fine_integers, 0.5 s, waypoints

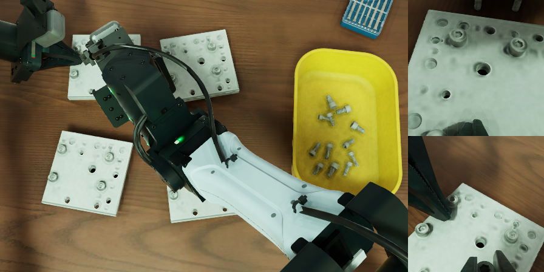R 443 124 110, 69 48 -54, 58 -82 1, 9. L 483 206 48, 6 -80 -60, -99 -11 5, 0. Camera 142 4 712, 30 -2 -95, 0 -100 2
44273,12382,10971,-24130,-7783,-13263,918,48337,20608,4825,17785,-15443,8359,0

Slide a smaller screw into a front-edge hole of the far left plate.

43612,16326,9766,-22093,-8725,-13960,280,47794,20917,3257,17975,-15528,7809,0
